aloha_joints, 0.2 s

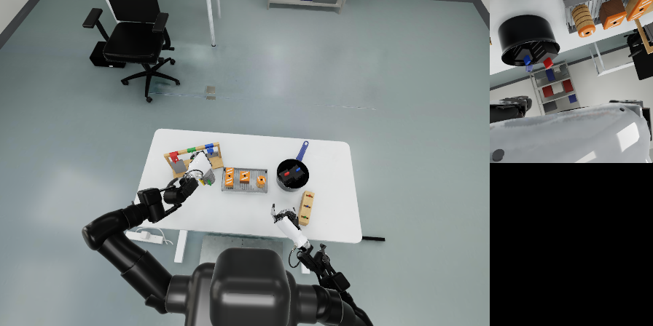R joints -21 -32 75 126 142 -22 -8, 334 -151 195, 88 12 -46, 3 95 30, 81, tips -50 85 194, -51 195 179, -63 128 153, -84 130 144, -104 131 134. L joints -113 51 34 -106 109 -12 18, 492 232 205, 30 19 -93, 70 -71 8, 32, tips 39 124 192, 44 184 194, 56 130 159, 76 134 150, 96 137 141. Camera 67 10 1147, 43 2 -90, 7 -100 2
[-1.975, 0.884, 0.595, -1.845, 1.903, -0.215, 0.316, 0.35, 0.039, 0.124, 0.192, 0.044, 0.184, 0.194, 0.056, 0.130, 0.159, 0.076, 0.134, 0.150, 0.096, 0.137, 0.141, -0.371, -0.552, 1.317, 2.203, 2.472, -0.389, -0.143, 0.83, -0.050, 0.085, 0.194, -0.051, 0.195, 0.179, -0.063, 0.128, 0.153, -0.084, 0.130, 0.144, -0.104, 0.131, 0.134]

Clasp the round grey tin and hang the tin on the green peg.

[-1.961, 0.874, 0.614, -1.823, 1.927, -0.185, 0.330, 0.00, 0.039, 0.124, 0.192, 0.044, 0.183, 0.194, 0.056, 0.130, 0.159, 0.076, 0.134, 0.150, 0.096, 0.137, 0.141, -0.371, -0.552, 1.317, 2.203, 2.472, -0.389, -0.143, 0.81, -0.050, 0.085, 0.194, -0.051, 0.196, 0.179, -0.063, 0.128, 0.153, -0.084, 0.130, 0.144, -0.104, 0.131, 0.134]
